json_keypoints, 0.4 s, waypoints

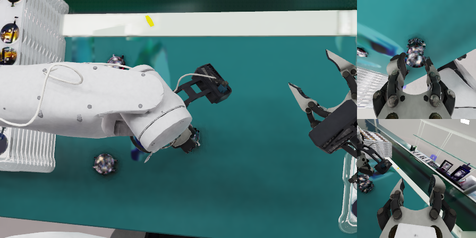R 377 -253 252, 73 68 -1, 64 -68 36, 66. L 289 -33 103, 0 0 -100, -74 -67 0, 45. Camera 199 -178 859, 15 20 -97, 8 -98 -19
{"right": {"points": [289.4, -334.8, 252.8, 350.2, -224.0, 236.5, 404.6, -282.4, 267.6]}, "left": {"points": [289.8, -33.4, 223.2, 265.4, -54.6, 103.3, 313.4, -11.4, 103.2]}}

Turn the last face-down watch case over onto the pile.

{"right": {"points": [289.6, -334.8, 252.9, 350.2, -223.9, 236.5, 404.9, -282.6, 267.8]}, "left": {"points": [290.3, -32.3, 194.9, 282.4, -38.6, 74.9, 297.2, -25.2, 74.9]}}
